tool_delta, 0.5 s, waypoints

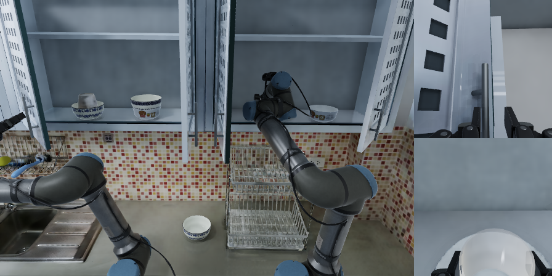R 297 357 1395, 0 50 87, 100 0 0, 69. L -653 299 941, 88 -47 1, 2 0 -100, 28. Camera 1057, 0 37 93, 100 0 0

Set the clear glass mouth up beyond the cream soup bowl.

R527500485500500500460 L500500500500500500499
